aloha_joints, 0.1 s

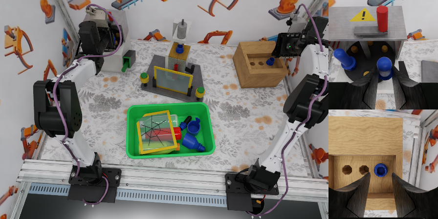R joints -19 128 117 -33 -19 -17, 562 -461 166, 75 7 -65, 10 -99 1, 39. L joints 1 101 74 18 3 0, 553 300 233, 98 -6 -20, -6 -100 2, 22. Camera -131 35 850, 47 1 -88, 5 -100 1
[0.016, 1.766, 1.284, 0.306, 0.060, 0.001, 0.23, -0.330, 2.226, 2.046, -0.585, -0.335, -0.300, 0.41]

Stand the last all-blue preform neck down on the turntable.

[0.008, 1.815, 1.311, 0.373, 0.049, 0.017, 0.11, -0.331, 2.245, 2.045, -0.580, -0.341, -0.304, 0.42]
